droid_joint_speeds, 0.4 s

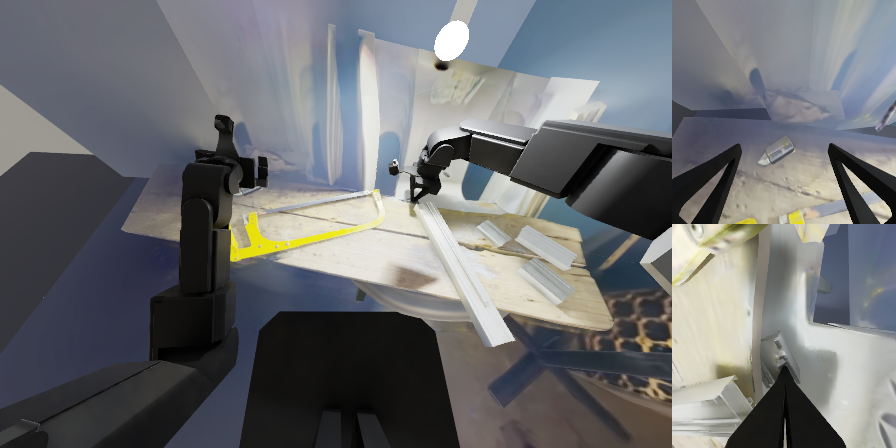R joints -64 29 86 -52 -66 56 65, 591 -206 -11, -18 10 -98, 96 -17 -20, 0. L joints 12 -10 1 109 2 -3 -64, 598 265 124, 83 9 -55, 0 -99 -16, 99. Torso joints 195. Base. Camera 217 24 484, 50 2 -87, 0 -100 -2

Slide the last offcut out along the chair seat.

[0.02, -0.02, 0.00, 0.03, 0.02, 0.02, -0.01, 1.00, 0.00, 0.00, 0.00, 0.00, 0.00, 0.00, 0.00, 0.01, 0.000, 0.000, 0.000, 0.000]
